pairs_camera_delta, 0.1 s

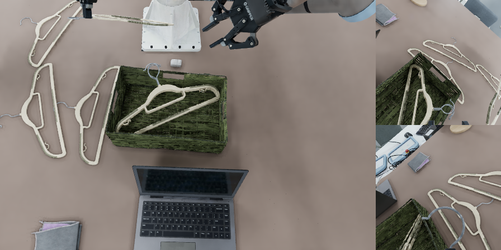R -294 -325 707, -8 90 42, -78 -32 53, 2. L 55 -208 564, -71 25 66, -44 -89 -13, 37. Camera 824, 5 -42 -91

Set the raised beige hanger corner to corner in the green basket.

R: position x=+95 y=+48 z=-73 rotation rx=-8.9 ry=-15.7 rz=-14.8 grip=-2 | L: position x=-15 y=+1 z=+3 rotation rx=+0.2 ry=+0.0 rz=+0.0 grip=-1
